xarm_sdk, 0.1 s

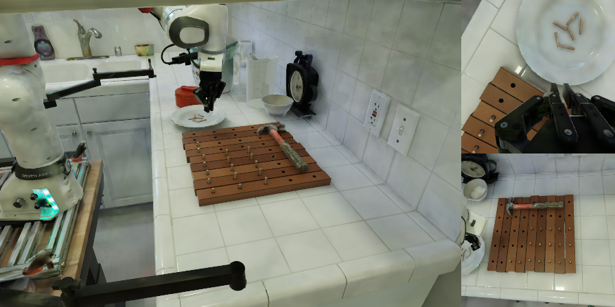R 490 176 93, -6 16 -99, 83 56 4, 15. Camera 344 -796 500, 19 83 -52, 97 -23 0
arm.set_servo_cartesian([490.1, 175.7, 93.1, 177.7, -9.5, 124.7])
arm.set_gripper_position(142)

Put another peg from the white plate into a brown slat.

arm.set_servo_cartesian([491.3, 226.7, 87.3, 179.5, -25.0, 124.7])
arm.set_gripper_position(140)
